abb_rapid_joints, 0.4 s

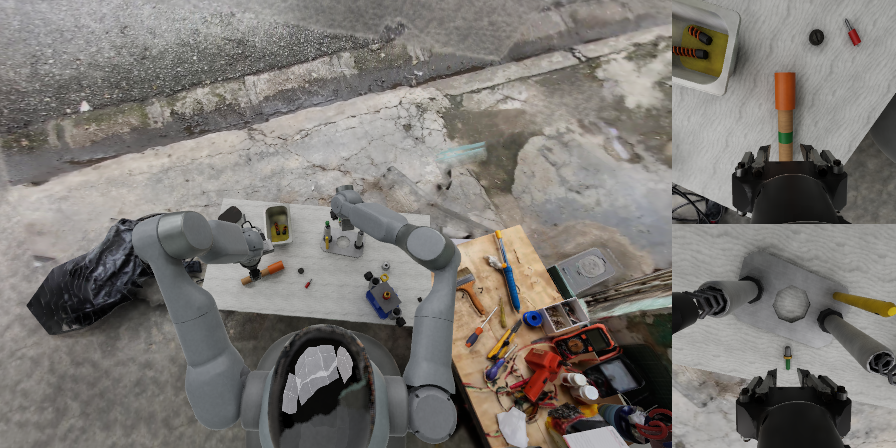R joints -146 -84 83 61 -30 32 -35, 636 4 278, 27 6 -96, -26 97 -1, 31. L joints -65 -69 147 -108 -100 26 11, 372 311 287, -4 13 -99, -87 -50 -3, 46. Camera 61 -6 1553, 39 2 -92, 8 -100 1
T_ROB_R: MoveAbsJ [-145.7,-84.3,82.5,60.6,-29.7,32.5,-34.9], vmax, fine, tool0;
T_ROB_R: g_MoveTo 31.0;
T_ROB_L: MoveAbsJ [-65.0,-68.8,146.9,-107.6,-99.6,25.9,10.7], vmax, fine, tool0;
T_ROB_L: g_MoveTo 46.0;

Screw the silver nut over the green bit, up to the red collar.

T_ROB_R: MoveAbsJ [-150.4,-85.1,84.9,56.4,-33.8,33.1,-34.2], vmax, fine, tool0;
T_ROB_R: g_MoveTo 29.6;
T_ROB_L: MoveAbsJ [-69.6,-64.8,145.6,-114.4,-98.6,19.7,9.0], vmax, fine, tool0;
T_ROB_L: g_MoveTo 45.9;
